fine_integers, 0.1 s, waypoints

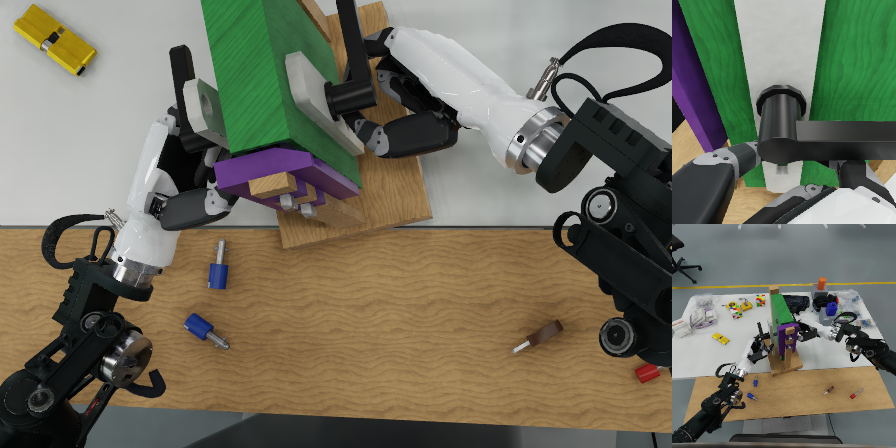R 451 -5 190, -30 90 -33, 95 32 0, 0, tips -4 126 200, -3 147 204, -13 120 143, -34 125 144, -52 130 146. L 423 76 188, 31 -86 42, 94 33 -2, 38, tips 11 106 207, 12 164 212, 20 119 144, 41 125 145, 59 131 146. Camera 317 -162 859, 6 22 -97, 12 -97 -21
45128,-503,18968,-11686,-16194,-8277,0,-364,12628,19982,-350,14742,20371,-1275,12024,14343,-3383,12453,14444,-5192,13038,14623,42263,7650,18788,6838,10007,-11030,3796,1083,10588,20683,1235,16431,21248,2023,11927,14399,4058,12540,14493,5854,13073,14564

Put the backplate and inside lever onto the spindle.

45114,-458,18963,-11680,-16263,-8230,0,-361,12556,20011,-350,14746,20373,-1275,12024,14343,-3382,12454,14440,-5192,13038,14623,42669,6359,18790,6857,9948,-11119,0,1081,10524,20691,1235,16463,21257,2019,11931,14379,4057,12540,14493,5854,13073,14564
